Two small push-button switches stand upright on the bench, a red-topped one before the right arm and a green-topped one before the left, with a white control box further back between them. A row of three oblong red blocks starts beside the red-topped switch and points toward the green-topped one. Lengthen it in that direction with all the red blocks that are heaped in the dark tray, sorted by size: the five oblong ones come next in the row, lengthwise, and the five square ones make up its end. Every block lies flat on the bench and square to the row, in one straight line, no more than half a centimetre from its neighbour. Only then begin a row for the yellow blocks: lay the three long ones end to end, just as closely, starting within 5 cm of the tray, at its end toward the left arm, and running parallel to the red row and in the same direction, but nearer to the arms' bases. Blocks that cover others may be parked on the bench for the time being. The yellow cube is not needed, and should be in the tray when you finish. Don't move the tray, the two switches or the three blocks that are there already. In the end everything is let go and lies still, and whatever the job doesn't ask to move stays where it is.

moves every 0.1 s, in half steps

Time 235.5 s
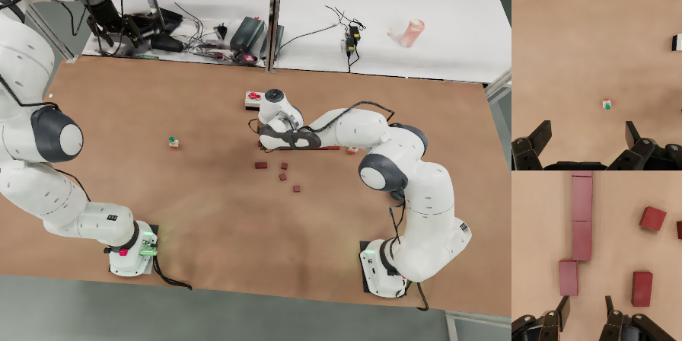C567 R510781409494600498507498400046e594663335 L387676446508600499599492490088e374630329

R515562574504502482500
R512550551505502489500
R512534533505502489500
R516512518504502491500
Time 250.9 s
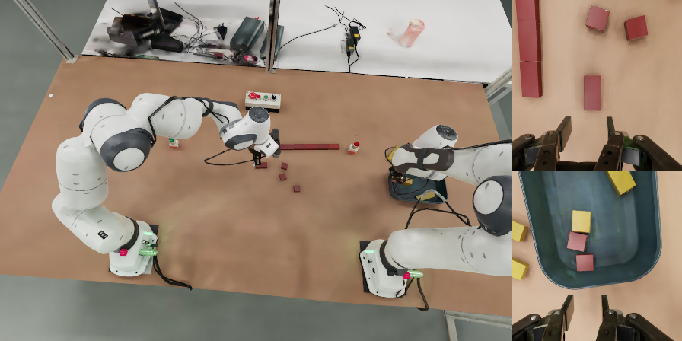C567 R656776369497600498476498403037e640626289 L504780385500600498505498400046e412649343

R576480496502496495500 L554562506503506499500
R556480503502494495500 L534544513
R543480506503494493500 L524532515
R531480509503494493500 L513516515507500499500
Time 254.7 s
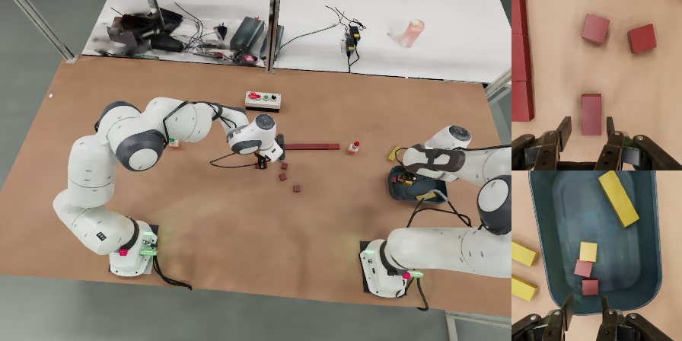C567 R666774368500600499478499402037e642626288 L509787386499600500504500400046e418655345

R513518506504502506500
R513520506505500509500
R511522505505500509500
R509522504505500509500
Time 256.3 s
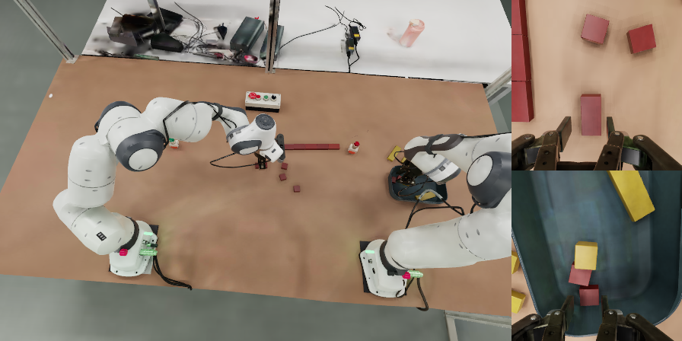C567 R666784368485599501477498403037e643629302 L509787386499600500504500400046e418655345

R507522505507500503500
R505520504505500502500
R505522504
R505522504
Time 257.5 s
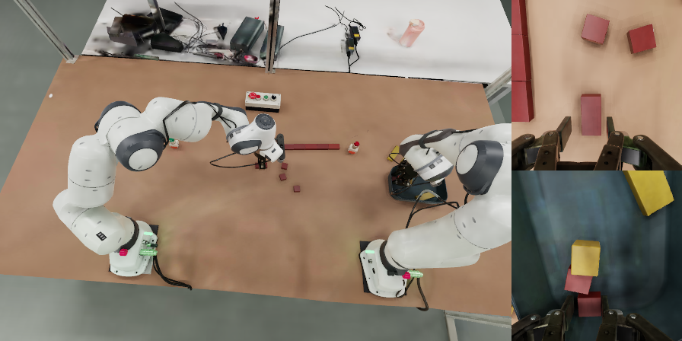C567 R665792369483598502477498403037e642632311 L509787386500600500504500400046e417655345

R501502492
R501504492
R501504492
R501504492
R504504491
R504504491
R504502491
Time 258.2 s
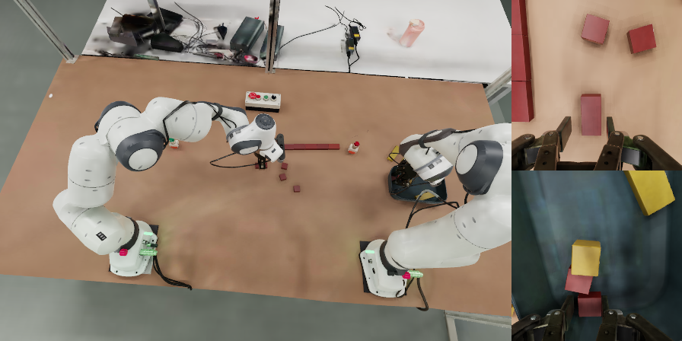C567 R665792369483598503477499403037e642632311 L509787386500600500504500400046e417655345

R502502490
R501500492
R500498496
hold
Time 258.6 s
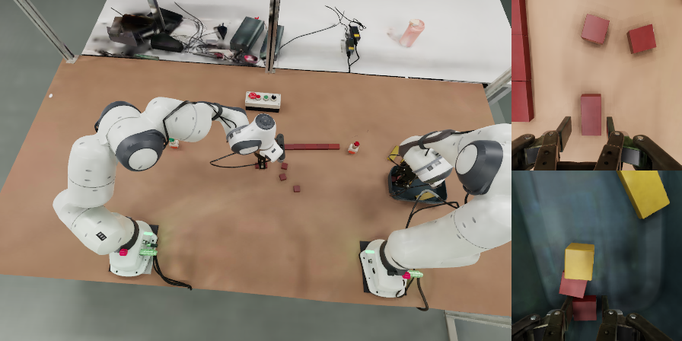C567 R665792368483599503477499403037e642632311 L509787386500600500504500400046e417655345

R501496503
R500496504
R498496504
R499496502
R499496502
R501496503
R501496503
R501496503
R501496503
R501496503
R501496503
R501496503
R499496502
R499496502
R499496502
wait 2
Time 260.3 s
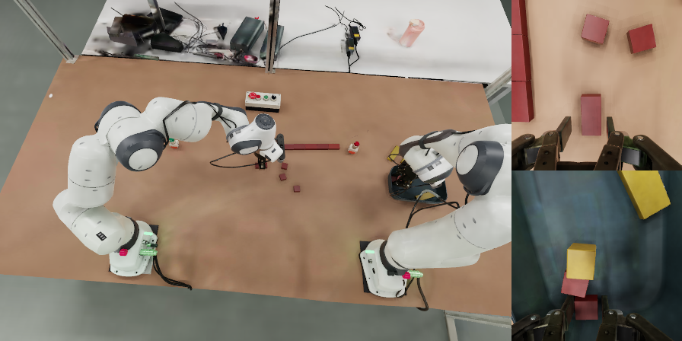C567 R665792368484599504477500403037e642632311 L509787386500600500504500400046e417655345

hold
hold
hold
R498500499499498502462 L504506502
R498500499499498502462 L505512502
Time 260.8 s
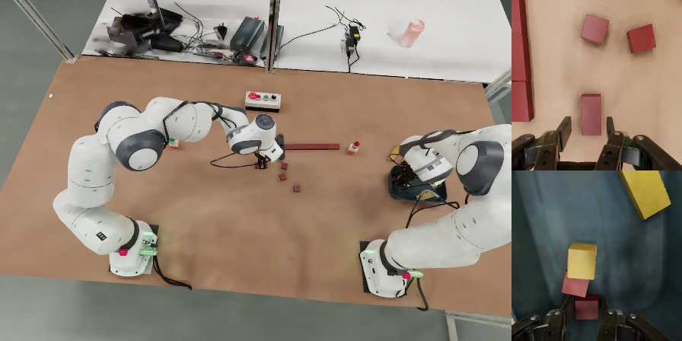C567 R665792368484599504478500403032e642632311 L509787386499600500504500400046e418655345

R498500499499500502463 L507522503
R496502498499500502472 L511532505
R496502498499500502472 L511536505
R496500498499500502472 L513536506
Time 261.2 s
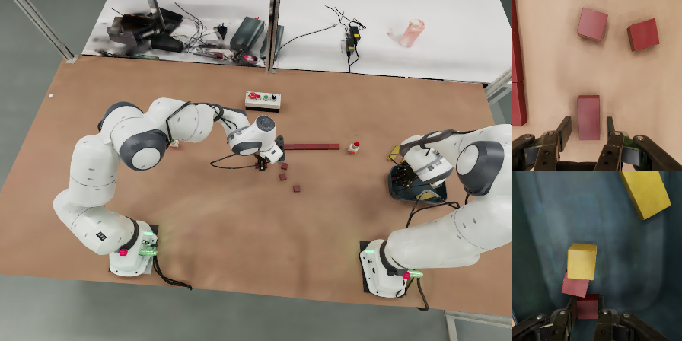C567 R665792368483599504478500403028e642632311 L508791385498600499503499400046e419657347

L512528507
L514520508
L510510507
L504500506
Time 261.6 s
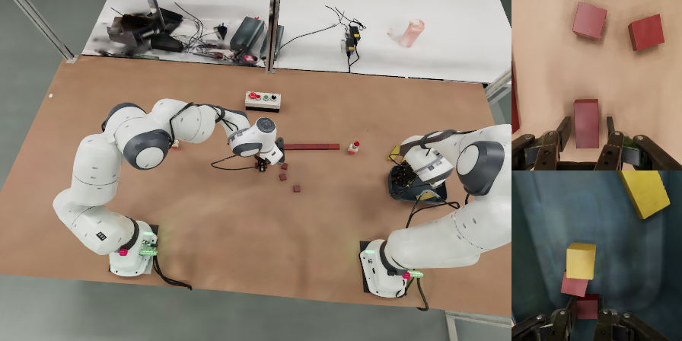C567 R665792368483598504478500403028e642631311 L509794385498600498503498400046e420659348

L504498506504500495500
L502498505
L502498505
L500498504
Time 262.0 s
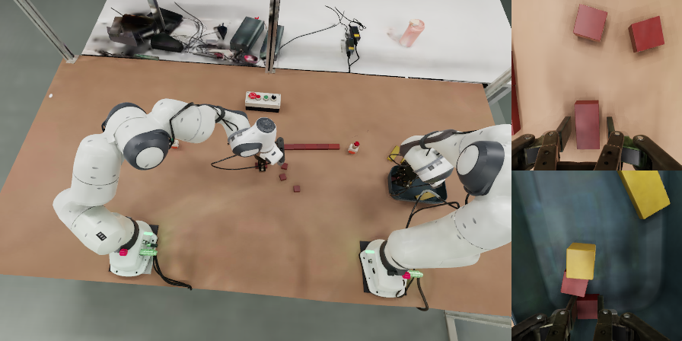C567 R665792368483598504478500403028e642631311 L509794385499600498503498400046e420659348

L500500504
L500500504
hold
L496500500
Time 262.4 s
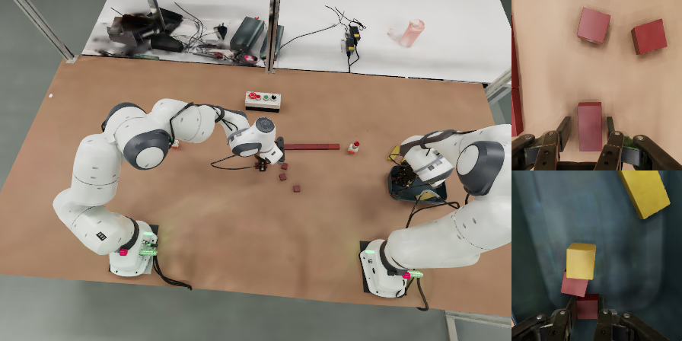C567 R665792368483598504478500403028e642631311 L510794386500600499503499400046e419659348

L495498498
L495498496
L495498496
L495498496
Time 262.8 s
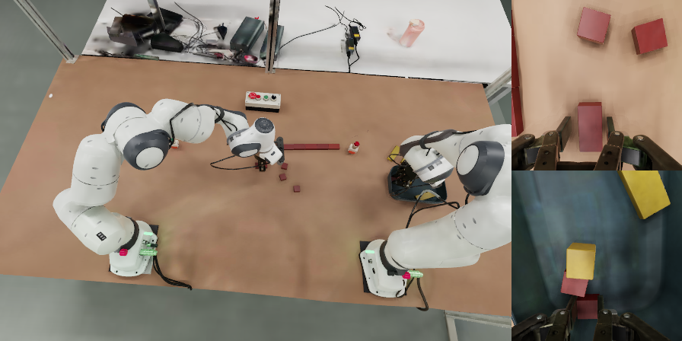C567 R665792368483598504478500403028e642631311 L509794386501600500503500400046e419659348

L495498496
L496498498
L498496499
hold
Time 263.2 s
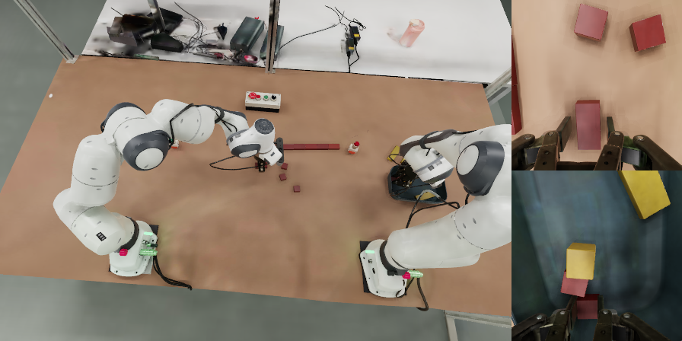C567 R665792368483598504478500403028e642631311 L509794386500600500502500400046e419658347

hold
hold
hold
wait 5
R502486496 L501500498499498502460
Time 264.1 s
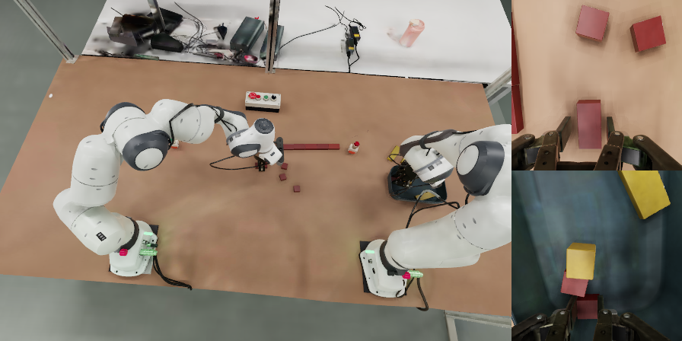C567 R665792368483598504478500403028e642631310 L509794386500600500503500400045e419658347

R501470494 L501500498499498502460
R515434491 L497484497499498502460
R527400488 L493468495500500500471
R524386484 L492442499500500500473
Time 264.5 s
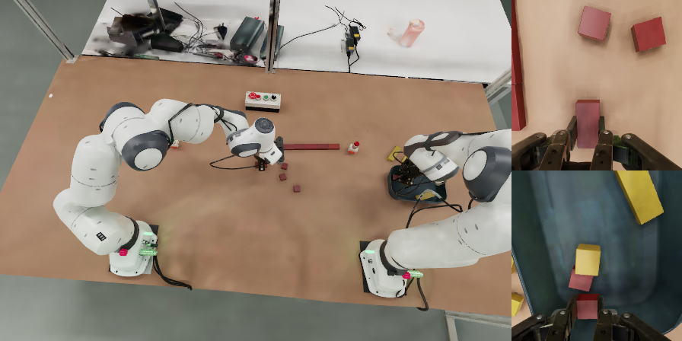C567 R667785369483598502479499402028e643629303 L509792386500600501503501400027e419657346

R514384484 L490424498498500499473
R463412490503500499490 L482424512497500501473
R421442496 L472432523
R368476501500496496490 L461456549494502499490
